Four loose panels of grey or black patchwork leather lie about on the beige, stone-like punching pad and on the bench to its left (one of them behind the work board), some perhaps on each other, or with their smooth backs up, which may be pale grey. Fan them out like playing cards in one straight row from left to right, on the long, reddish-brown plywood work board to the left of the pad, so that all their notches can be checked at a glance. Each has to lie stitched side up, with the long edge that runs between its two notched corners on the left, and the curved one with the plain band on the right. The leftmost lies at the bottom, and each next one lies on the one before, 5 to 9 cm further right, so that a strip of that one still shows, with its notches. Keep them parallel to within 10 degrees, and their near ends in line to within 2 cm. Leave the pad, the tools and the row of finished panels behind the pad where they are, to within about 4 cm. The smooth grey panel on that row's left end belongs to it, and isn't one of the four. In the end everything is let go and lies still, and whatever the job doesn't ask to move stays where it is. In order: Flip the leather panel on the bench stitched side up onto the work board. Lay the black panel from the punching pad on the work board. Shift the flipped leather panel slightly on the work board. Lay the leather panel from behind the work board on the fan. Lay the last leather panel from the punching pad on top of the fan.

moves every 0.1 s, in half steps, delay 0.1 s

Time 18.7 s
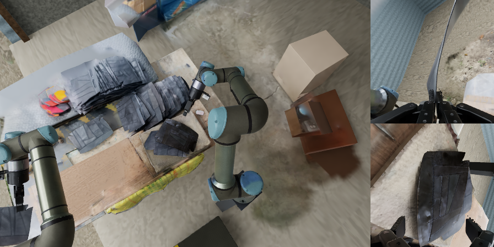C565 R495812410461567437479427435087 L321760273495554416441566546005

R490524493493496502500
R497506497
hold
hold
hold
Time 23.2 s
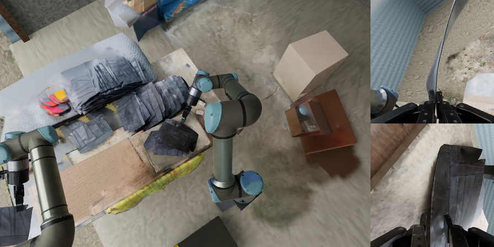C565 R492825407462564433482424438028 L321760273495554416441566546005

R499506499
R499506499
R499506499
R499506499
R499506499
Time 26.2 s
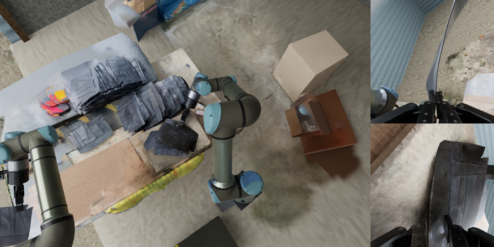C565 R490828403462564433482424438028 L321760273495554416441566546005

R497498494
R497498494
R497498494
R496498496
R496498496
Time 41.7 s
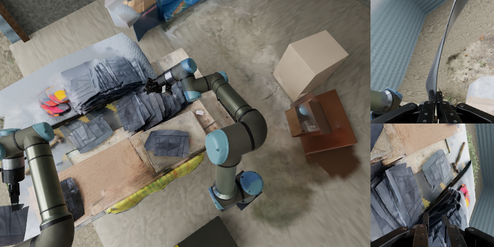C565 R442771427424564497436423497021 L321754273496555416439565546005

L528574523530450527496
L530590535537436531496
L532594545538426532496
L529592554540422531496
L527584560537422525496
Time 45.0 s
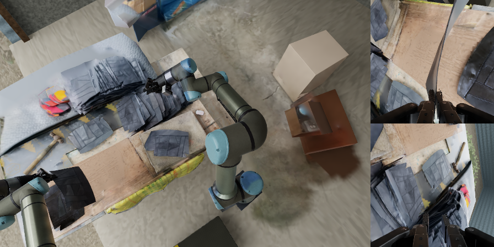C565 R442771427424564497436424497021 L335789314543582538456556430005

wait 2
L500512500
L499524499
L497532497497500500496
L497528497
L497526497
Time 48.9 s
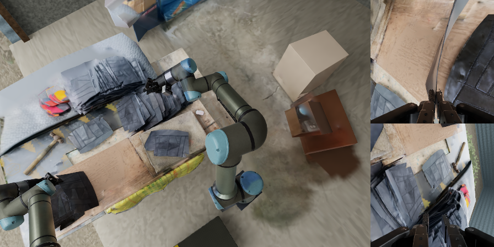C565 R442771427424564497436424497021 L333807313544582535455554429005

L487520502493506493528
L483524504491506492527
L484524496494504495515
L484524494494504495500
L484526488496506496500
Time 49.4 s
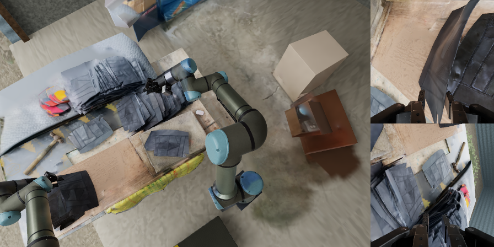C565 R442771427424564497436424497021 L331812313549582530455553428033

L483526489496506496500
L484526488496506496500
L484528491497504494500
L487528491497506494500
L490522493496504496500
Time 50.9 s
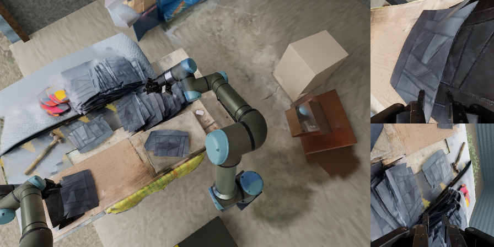C565 R442771427424564497436424497021 L323825306557580521449554433033

L471468490
L470460489
L480436495500502503500
L489418501502506507500
L500432508505516518500
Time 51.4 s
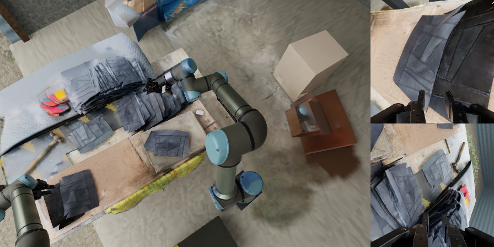C565 R442771427424564497436424497021 L318817304556580520448553433033

L506460514505526527500
L512480519507532534500
L512480519506532532500
L512480519509532532500
L512482519507532531500
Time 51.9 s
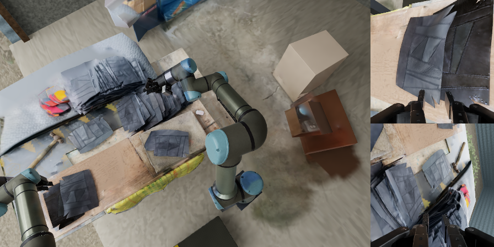C565 R442771427424564497436424497021 L319809307542590514426542448033

L514482518509532532500
L512482519506530532500
L512480519507532534500
L512480519506532532500
L509486511505522521500
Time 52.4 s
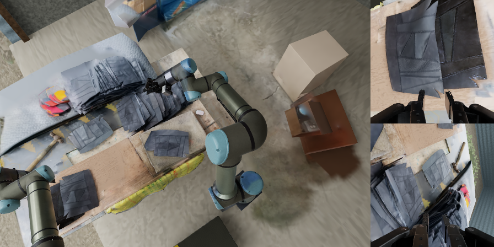C565 R442771427424564497436424497021 L322806311521597511407524471033

L503492506503508508500
L499496501
L500496500
hold
hold
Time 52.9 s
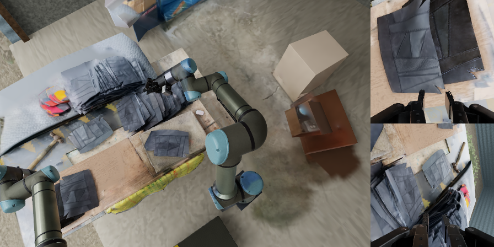C565 R442771427424564497436424497021 L323805312516598511404518477033

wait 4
L501508496498500493500
L505528483496496478500
L510554466494490456500
L515568454493482439500
L512568451495476428500
L504556457499470424500
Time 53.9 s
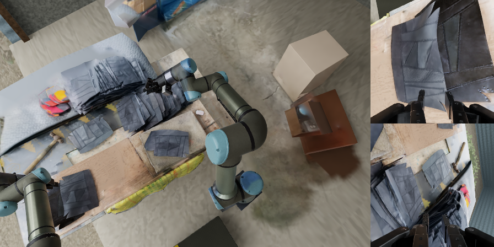C565 R442771427424564497436424497021 L325813306542590510415543469033

L493544466502466429500
L486528477503468443500
L488518486501478463500
L491508495502490483500
L497504500
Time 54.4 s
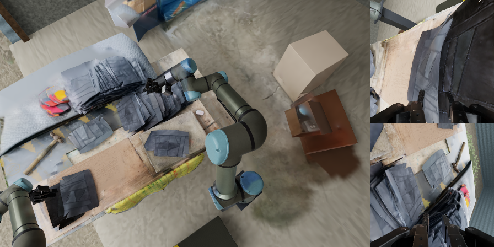C565 R442771427424564497436424497021 L323820300573564524450574455033

hold
hold
hold
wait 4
L504508501500500500488
L509516502500500500488
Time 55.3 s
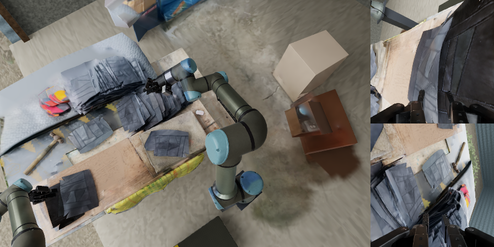C565 R442771427424564497436424497021 L323821300573563525451575455033

L511522502500500500489
L511520502
L511518502
L511516502
L509516502
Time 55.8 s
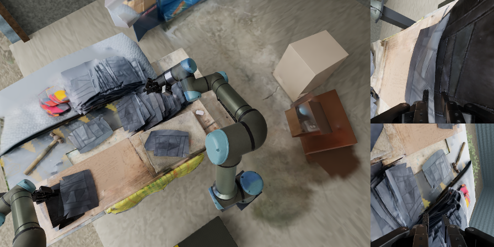C565 R442771427424564497436424497021 L325824301573563525451575456021

L507512501
L509508502
L511504502
L513502504
L511500502
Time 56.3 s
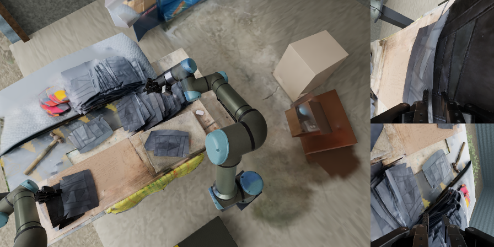C565 R442771427424564497436424497021 L326827301573563525451575455021

L510500504
L509498502
L507498504
L507498501
L506498503
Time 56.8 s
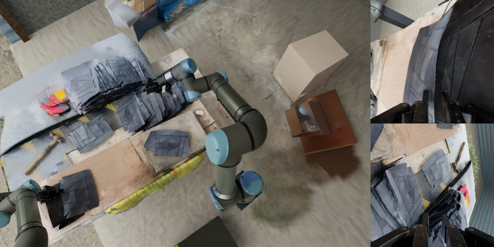C565 R442771427424564497436424497021 L328827302573563525451575455021

L507498501
L507496504
L509498502
L507496501
L507498501
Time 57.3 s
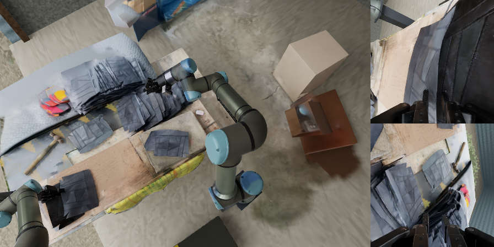C565 R442771427424564497436424497021 L329827302574563525451575455021

L506496503
L507498504
L506496503
L507498501
L504498501
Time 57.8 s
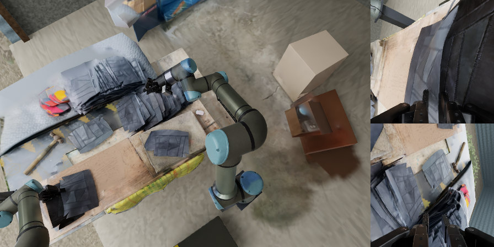C565 R442771427424564497436424497021 L330827303574563525451575455021

L504498501
L501496501
hold
hold
hold
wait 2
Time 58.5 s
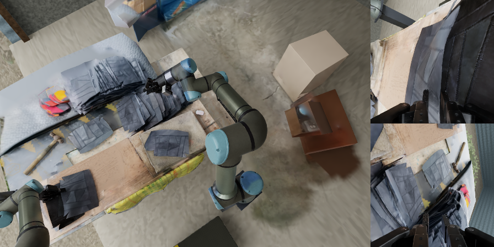C565 R442771427424564497436424497021 L331827303573563525451575455021

hold
hold
L501500499500500500480
L501500499500500500480
L500500500500500500481
L499502499500500500489
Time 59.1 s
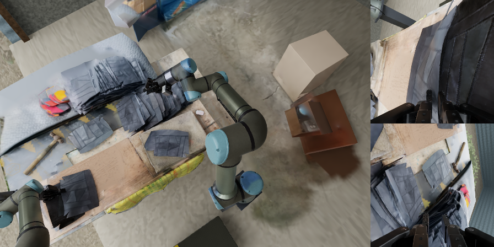C565 R442771427424564497436424497021 L331827303573563525451575455012

L499502499500500500490
L500502500500500500490
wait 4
L501486501504494493490
L506472503506490484490
L510458504512486481490
L513456506512488484492
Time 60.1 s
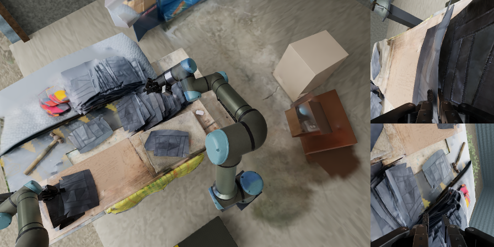C565 R442771427424564497436424497021 L332824303576558529457579456008

L512440505511492491493
L507428504507496495495
L503448500
L499476501
hold
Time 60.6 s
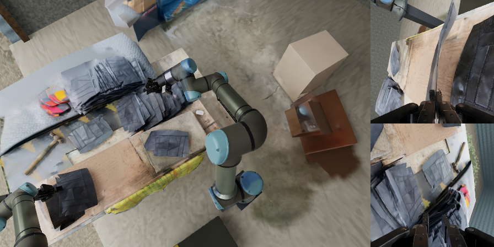C565 R442771427424564497436424497021 L334812304578552536464583458003

hold
L491506483507494495498
L478516450521480486498
L474522433526474483498
L482516454518482489498
L495506487506494497498
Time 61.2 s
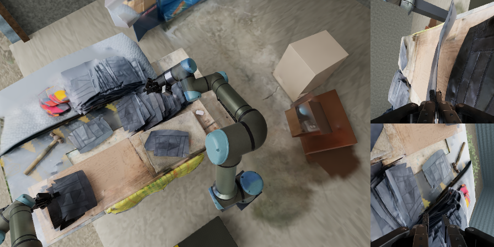C565 R442771427424564497436424497021 L331814296576542549474590465003

hold
hold
hold
hold
L500508500
L500512500
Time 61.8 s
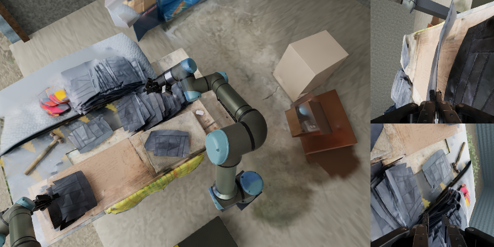C565 R442771427424564497436424497021 L330814296576541551475590465003

L500514500
L500512500
L500512500
L500512500
L500510500
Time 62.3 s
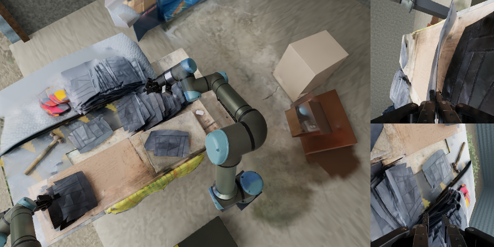C565 R442771427424564497436424497021 L330817296576541551475590465003

L500510500
L500508500
L500508500
L500506500
L500506500
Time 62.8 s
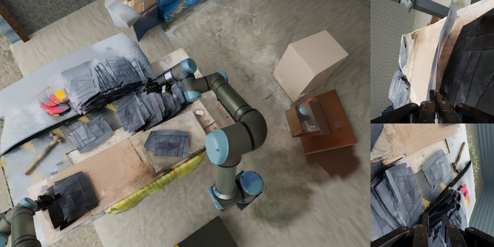C565 R442771427424564497436424497021 L330818296576541551475590465003

L501506499
L501506499
L499506499
L499506499
L499508499
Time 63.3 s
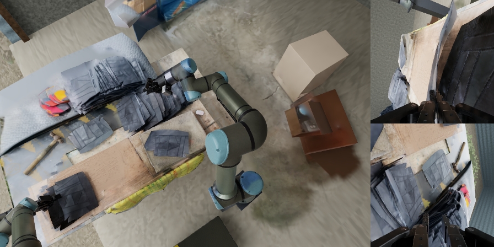C565 R442771427424564497436424497021 L331820296576540551475590465003

L500506500
L500508500
L500506500
L499506499
hold
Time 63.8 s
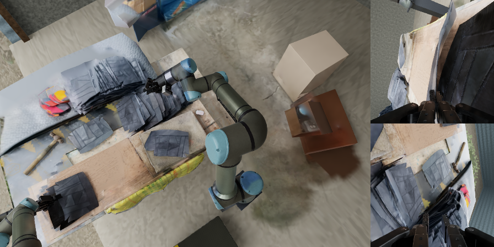C565 R442771427424564497436424497021 L330821296576540551475590465003

hold
hold
hold
L499508499495504512518
L498516496490506523518
L494520495487508526517
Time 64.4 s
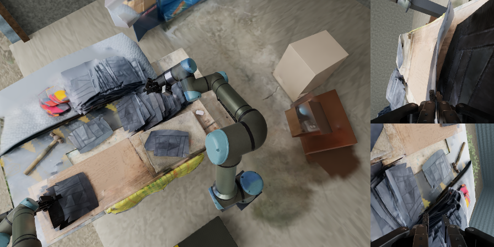C565 R442771427424564497436424497021 L330822295575544549472589464010

L490518491488506522505
L481506488494502513500
L475492486497500506500
L483488489
L481486491
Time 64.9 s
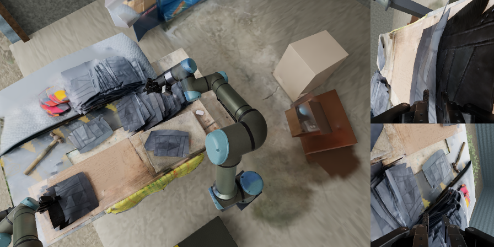C565 R442771427424564497436424497021 L327824293570556544460582460021

L481488488
L475456486
L480430487
L495422506502506513500
L507434520504514522500
